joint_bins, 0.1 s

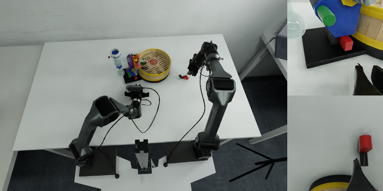R joints -9 120 -99 13 68 92, 445 -311 85, 11 19 -98, -97 23 -7, 35. L joints -55 126 -54 -57 -58 18, 386 13 34, 94 -11 -33, -11 -99 1, 15. Camera -144 -4 924, 46 -1 -89, -6 -100 -1

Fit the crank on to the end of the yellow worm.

128 129 128 128 128 131 90 128 128 128 128 128 128 41
